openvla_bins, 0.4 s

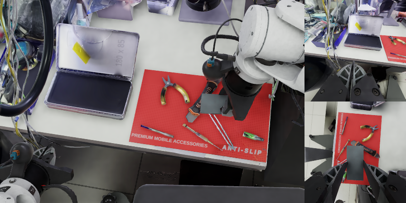R 149 3 848, -15 41 90, 11 -90 43, 45. L -214 96 852, 11 -41 91, 99 0 -12, 0. Camera 856, -10 -44 -89

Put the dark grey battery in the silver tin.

114 130 116 128 128 128 0 128 128 128 128 128 128 0
